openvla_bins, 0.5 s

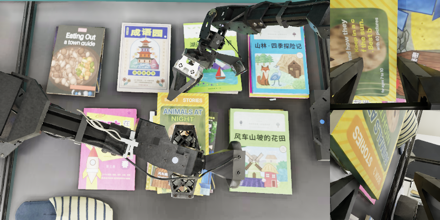R 28 -38 748, -48 87 15, -20 6 -98, 60. L 41 120 716, 4 14 99, -4 99 -14, 37. Camera 809, -2 -25 -97

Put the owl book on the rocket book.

126 130 112 110 113 131 200 127 129 125 128 128 128 149
